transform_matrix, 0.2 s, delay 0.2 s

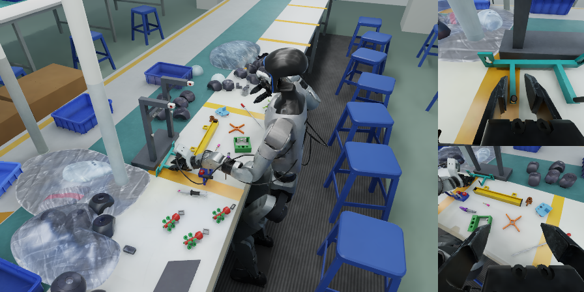R 160 -283 176, 74 32 -60, 35 -93 -6, 82. L 424 112 20, 92 1 -39, 2 -100 2, 24. Camera -34 966 893, 22 -75 -63, -96 -28 0
right matrix: 0.574 0.354 0.738 0.160 0.169 -0.934 0.316 -0.283 0.801 -0.057 -0.596 0.176; gripper: 0.082
left matrix: 0.394 0.020 0.919 0.424 0.024 -1.000 0.011 0.112 0.919 0.017 -0.395 0.020; gripper: 0.024

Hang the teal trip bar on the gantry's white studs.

right matrix: 0.574 0.354 0.738 0.160 0.169 -0.934 0.316 -0.283 0.801 -0.056 -0.596 0.176
left matrix: 0.390 0.026 0.920 0.439 0.012 -1.000 0.023 0.117 0.921 0.002 -0.390 0.011; gripper: 0.021
